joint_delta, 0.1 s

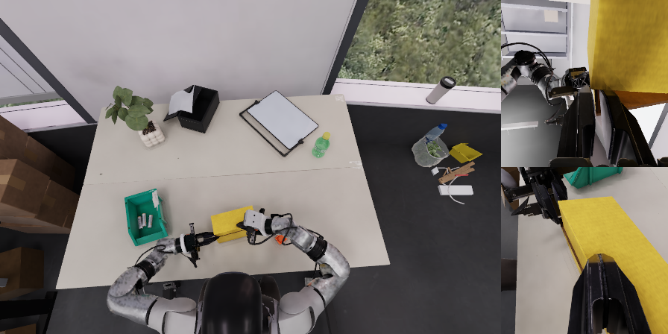R joints -51 -56 32 -25 58 47 33, 259 0 149, 15 84 -52, 98 -19 -3, 0. L joints -33 77 -66 -3 109 37 46, 230 84 126, 23 -97 -1, 97 23 -7, 7. Camera 69 -32 1002, 43 -1 -90, -2 -100 0

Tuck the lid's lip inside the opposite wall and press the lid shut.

R502500504502492497503500 L504506497502492513504499
